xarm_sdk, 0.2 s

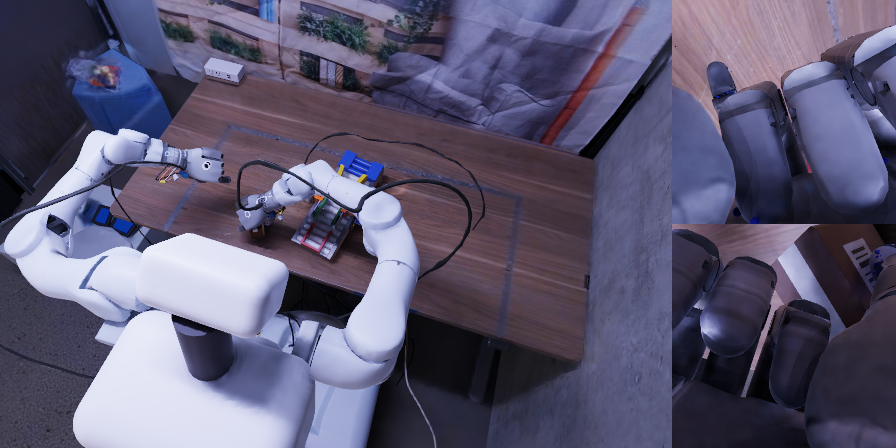R 421 237 35, 44 22 -87, 45 -89 0, 39, tips -53 -140 240, -49 -191 241, -19 -136 143, 4 -133 146, 21 -137 140. L 479 383 127, 61 29 -73, 45 -89 2, 51, tips -86 135 218, -86 197 218, -35 142 113, -14 142 110, 7 145 107. Camera -170 -242 1221, 48 18 -86, 34 -94 0
right.set_servo_cartesian([420.9, 236.5, 35.0, 179.9, -29.8, 26.9])
right.set_gripper_position(348)
right.move_thumb(-52.6, -139.9, 240.3)
right.move_index(-49.5, -190.7, 241.1)
right.move_middle(-18.9, -135.5, 143.4)
right.move_ring(4.3, -132.6, 146.3)
right.move_little(21.1, -136.9, 139.7)
left.set_servo_cartesian([479.0, 383.4, 126.7, 178.8, -42.8, 27.4])
left.set_gripper_position(457)
left.move_thumb(-86.4, 135.5, 217.5)
left.move_index(-85.7, 197.3, 217.7)
left.move_middle(-35.1, 141.8, 113.4)
left.move_ring(-13.9, 141.7, 109.6)
left.move_little(7.1, 145.1, 107.1)

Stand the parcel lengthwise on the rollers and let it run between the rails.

right.set_servo_cartesian([421.2, 238.7, 53.1, 180.2, -30.1, 26.7])
right.set_gripper_position(0)
right.move_middle(-18.9, -135.4, 143.7)
left.set_servo_cartesian([479.0, 383.5, 126.6, 178.7, -42.7, 27.4])
left.set_gripper_position(483)
left.move_thumb(-86.3, 135.9, 217.5)
left.move_index(-85.4, 196.7, 217.7)
left.move_middle(-35.1, 141.7, 113.6)
